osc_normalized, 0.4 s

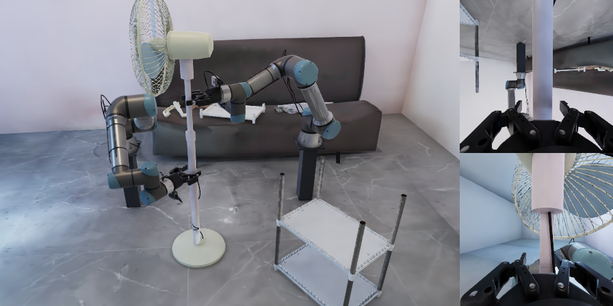R -458 145 589, -38 93 0, 93 38 0, 68. L -446 128 212, 75 -66 -1, 66 75 0, 87. Camera -2048 6 1205, 87 -3 -49, -5 -100 -2

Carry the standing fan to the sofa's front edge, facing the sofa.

[-0.003, -0.006, -0.001, -0.003, 0.003, -0.001, 0.36, 0.000, 0.001, 0.003, -0.010, -0.009, 0.000, -0.50]
